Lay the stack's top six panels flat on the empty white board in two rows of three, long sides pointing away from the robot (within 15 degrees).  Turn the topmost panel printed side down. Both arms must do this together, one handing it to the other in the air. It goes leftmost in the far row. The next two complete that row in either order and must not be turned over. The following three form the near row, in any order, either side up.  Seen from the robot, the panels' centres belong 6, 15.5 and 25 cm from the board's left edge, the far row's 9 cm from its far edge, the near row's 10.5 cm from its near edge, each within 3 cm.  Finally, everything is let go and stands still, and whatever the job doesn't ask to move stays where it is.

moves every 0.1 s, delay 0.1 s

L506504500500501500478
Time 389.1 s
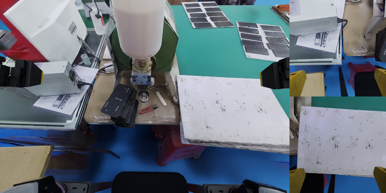C557 R589570307501587549600498502095 L416571310503589545600497499094

L511507499500502500478
L519512499501502500488
L525511500503503500500
L528510501505503500500
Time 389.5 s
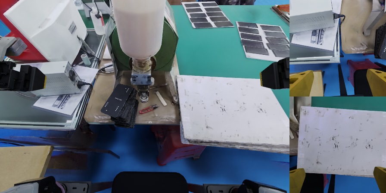C557 R589570307501587549600498502095 L420575309505591541600497496073

L526509503506502500500
L526510504506502500500
L526510505506502500500
L526510505506502499500
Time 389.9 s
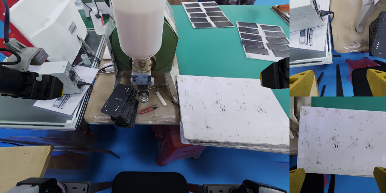C557 R589570307501587549600498502095 L430581307507591541599497490073

L526510505506502499500
L526510505506502499500
L527509506507503499500
L528509506507503499500
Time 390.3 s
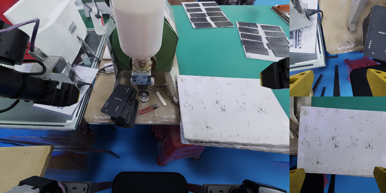C557 R589570307501587549600498502095 L439587307510591540599497484073

L528509506507503499500
L528509506507504498500
L527510506507504498500
L528510506507504498500
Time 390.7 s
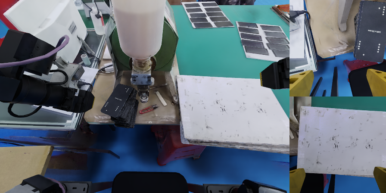C557 R589570307501587549600498502095 L448593306512590541597497477073

L529509506507505498500
L529509506506505497500
L528510507505505498500
L521507507505503498500
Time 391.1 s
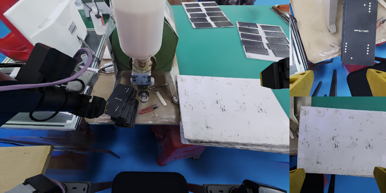C557 R589570307501587549600498502095 L456598306516589542595497470073

L519507507504503498500
L516506507504502498500
L517506506504502499500
L515506505503502499500
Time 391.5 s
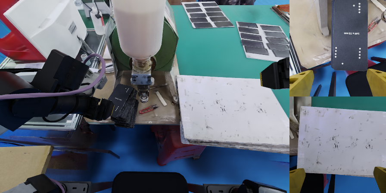C557 R589570307501587549600498502095 L462601306519588543594497466073

L511504505503501499500
L509503505503501499500
L510503505503501499500
L511504504
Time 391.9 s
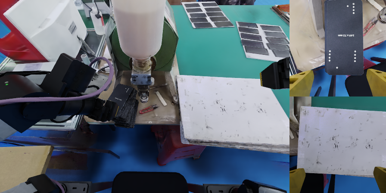C557 R589570307501587549600498502095 L464603306520588543593497464073

L511505504502502499500
L510504503
L507502503
L505500503
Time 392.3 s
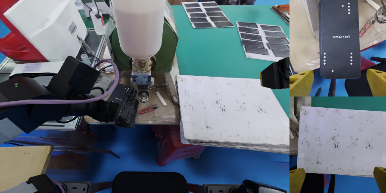C557 R589570307501587549600498502095 L467604307521588543592497462073

L504499503
L504500503
L503500503
L503500502
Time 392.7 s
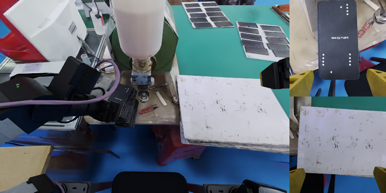C557 R589570307501587549600498502095 L467604307521587544592497462073

L501500502
hold
hold
hold
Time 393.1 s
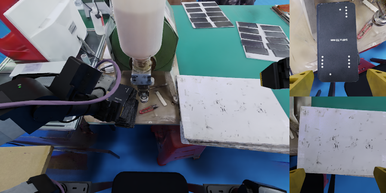C557 R589570307501587549600498502095 L468604307522587545592497462073

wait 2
L506504497501500500500
L511507495502500499500
L511506495
L507506498
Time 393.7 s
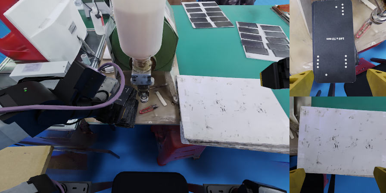C557 R589570307501587549600498502095 L470606306522587545592497461073

L504505502502498498500
L503507501502498498500
L503507501
L503502501
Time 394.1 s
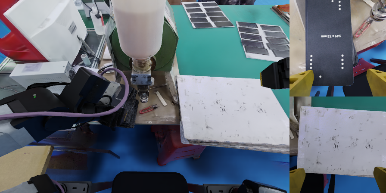C557 R589570307501587549600498502095 L471609305522586545592497462073

L503500502
L503501502501500500500
L502502501
L501504501499500501500
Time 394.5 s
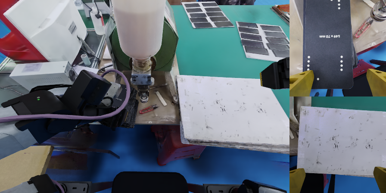C557 R589570307501587549600498502095 L471610306522586546593497462073

L501503500
L501502500
L501501500
L500502500
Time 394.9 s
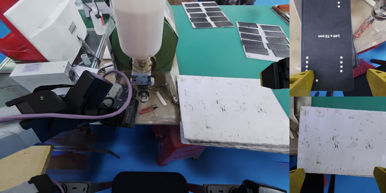C557 R589570307501587549600498502095 L472611306521586546593497462073

L500502500
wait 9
L500498499
L500494499501500499500
L500492499
L500490499502501498500
L500490499
L500490499
L500490499
L500490499
L500491499
L500493499
L500496500
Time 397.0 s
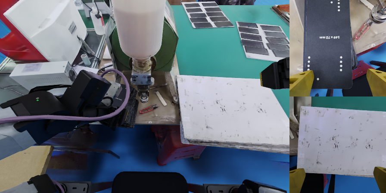C557 R589570307501587549600498502095 L472609306523585548593496462073

L500498500
hold
L500498501
L501497501
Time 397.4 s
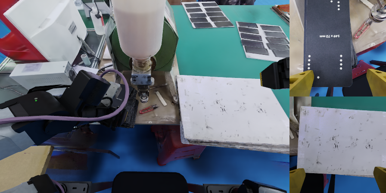C557 R589570307501587549600498502095 L471609305523585547592496462073

L501497502
L501497502
L501497502
L501498501
hold
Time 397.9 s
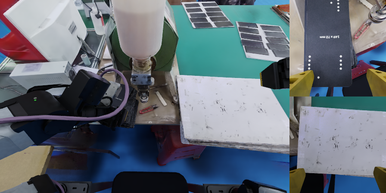C557 R589570307501587549600498502095 L471609306523585547592496462073

hold
hold
L496500503499500501518
L493500505498500501518
L491501506498500502510
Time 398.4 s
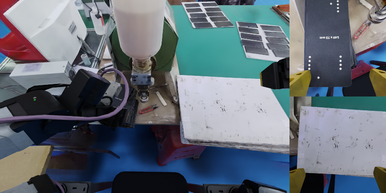C557 R589570307501587549600498502095 L471608306523585547592496461085

L490503507497500503500
L492505504497501503500
L495508502497501503500
L497511500497501502500
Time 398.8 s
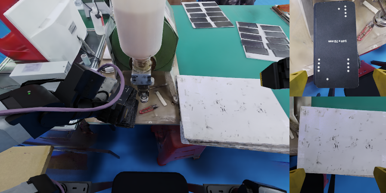C557 R589570307501587549600498502095 L469607308522585547592497462090

L499513499497501502500
L498514499
L498514499
L498515499
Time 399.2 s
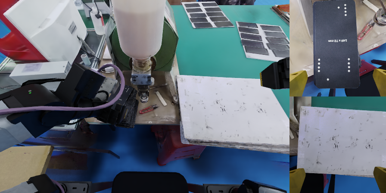C557 R589570307501587549600498502095 L469607308522586546592497461090

L498515499
L498516499
L498516499
L498516499
L498515499
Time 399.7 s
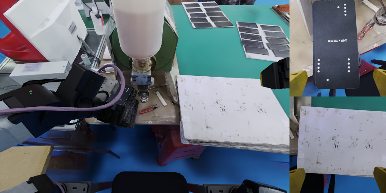C557 R589570307501587549600498502095 L469608308522586546592497461090

L498515499
L498512499
L499507500
hold
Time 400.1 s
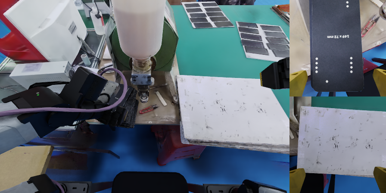C557 R589570307501587549600498502095 L468611308521587544592498461090

hold
hold
hold
hold
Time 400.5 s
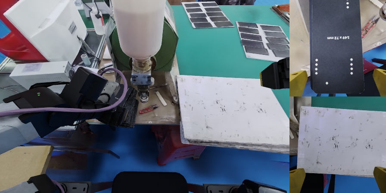C557 R589570307501587549600498502095 L469611308521587545592498461090

L499500499500500500486
L499500499500500500487
L499500500500500500493
hold
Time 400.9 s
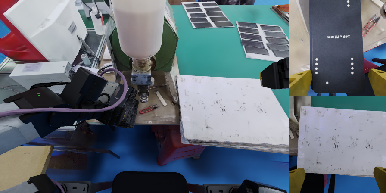C557 R589570307501587549600498502095 L468612308521587545592498461078

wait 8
L500499500501502501500
L501499500502504502500
L501499500501504502500
L500500500501503501500
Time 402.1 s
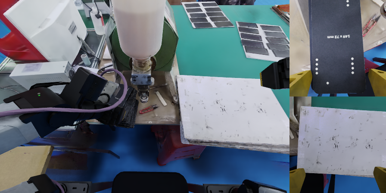C557 R589570307501587549600498502095 L468612308521587545591499459078

hold
hold
hold
hold
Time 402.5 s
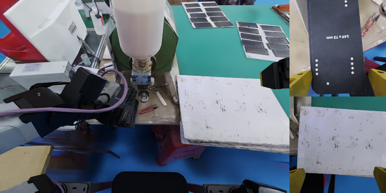C557 R589570307501587549600498502095 L468612308521587545590500457078

L500500499500500500486
L500500499500500500486
L500499500500500500493
L500499500500499500493
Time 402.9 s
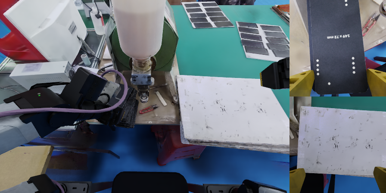C557 R589570307501587549600498502095 L468612308521587545590500457071

L500499500500499500493
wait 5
R493502498501501504500 L500497500501500499490
R487504496502502509500 L500495500
R477507493503503516500 L500491499503500498504
R467506490505504522500 L500488499504500497500
R461504490506504525500 L498484495502500496500
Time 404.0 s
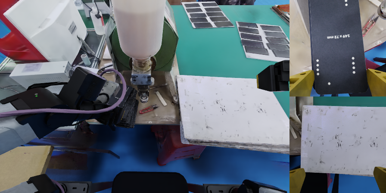C557 R586573306496587549600505499095 L468610308522586546591499458071

R457504491507504527500 L496483490500500495500
R456504492507504528500 L495486483495500491490
R457504493507505529500 L494489479492500487504
R458502493507505529500 L494492476490500484500
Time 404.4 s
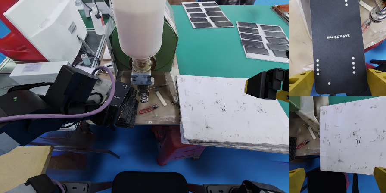C557 R575577301479582553596527495095 L467605305528583548591494458071

R458501494507505529500 L495497473489501482500
R459500493507505528500 L497502471488502481490
R459500493507505528500 L499502471487503481490
R461499493507505527500 L503501472488503480504
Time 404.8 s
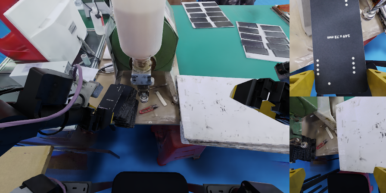C557 R564580298464573558586550492095 L463602299541580543589475462071

R462499493507505527500 L505499473488503479500
R463498493507505526500 L508499474488504479500
R464497493506505526500 L511497476488504479500
R466496494506506525500 L515496478488504479500
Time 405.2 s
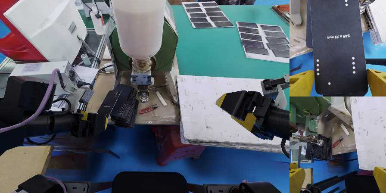C557 R552583293450560563572568492095 L463601292556575536582455465071

R469496495506508524500 L517496479488503478500
R471497495506509524500 L519494481489503478500
R473498496505510523500 L520492484490502477490
R475496497506512523500 L523489487491502477504
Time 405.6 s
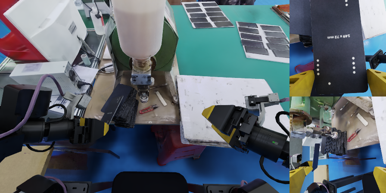C557 R541586286438546564556582496095 L466601286569566528572437471071

R476493498506513524500 L524488490491502477500
R477493499506514524500 L527486491492502477500
R479492501506515525500 L529485492492502476490
R480491502506515525500 L531484492493502476490
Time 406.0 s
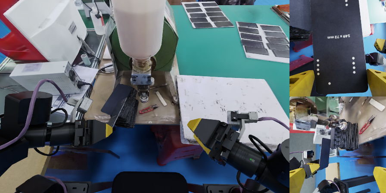C557 R530590281432534565542591497095 L471600283581554523558421480071

R480490502506516526500 L532482494493502476504
R479488502506515526500 L532481496493501476500
R477488502505514526500 L533479497494501476500
R477488504504514526500 L532478497494500476500
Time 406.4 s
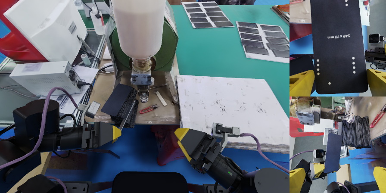C557 R520594277432520570526596498095 L480600280590539518542410489071

R477484505504512526500 L530476498495500477500
R486479506504510523500 L522478502498499481500
R489475509503508521500 L519479505499498483500
R491474511503506518500 L517480504500498485490
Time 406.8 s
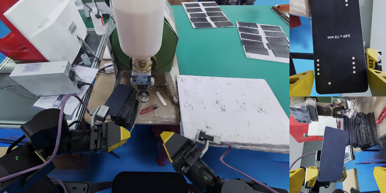C557 R512598277436512576516599498095 L487598278596524515525403497071

R490479510502504514500 L516483502500498486490
R490484509502502511500 L513485501500498488504
R493484508501502509500 L509486502501498490500
R493480507501501510500 L508487503502498491500
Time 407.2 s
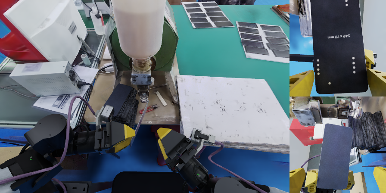C557 R509597280437507578509600499095 L492596278598515515515401501071

R492482506501500508500 L508489502502499492500
R491486506501500506500 L509492501501499492500
R491489506501500505500 L509492500501499492500
R491489505501499505500 L507492500502499492500
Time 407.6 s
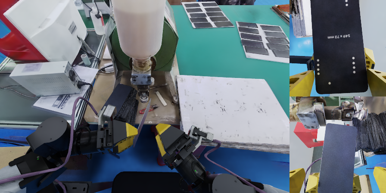C557 R507595282439504579505600499094 L494594278598510516509400503071

R493489504501499505500 L505491500503499494500
R495488502501499505500 L503491501503499495500
R496489501501499504500 L502492501503499496500
R496490501501499504500 L501494501503500497500
